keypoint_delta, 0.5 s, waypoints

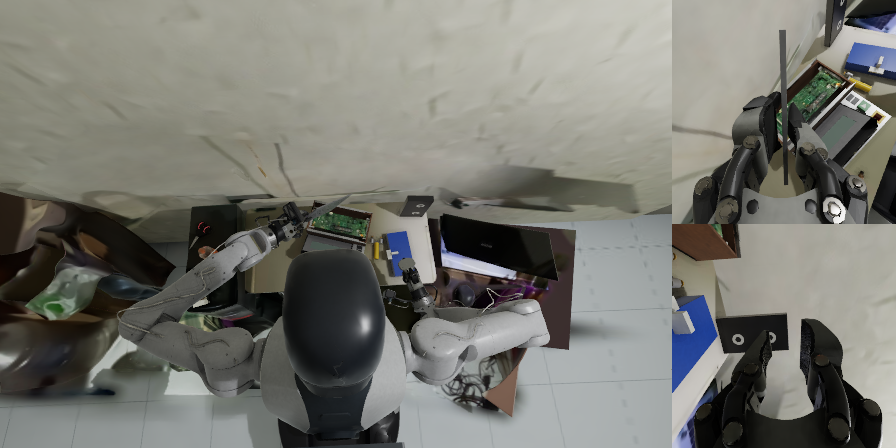R 234 1149 226, -38 -1 92, 1 -100 -1, 27. L -113 991 345, 70 42 57, 54 20 -81, 4. Camera 1280, -1 95 31, 100 2 0

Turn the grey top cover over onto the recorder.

R501501498502496501502505501 L528489529514504471518520464
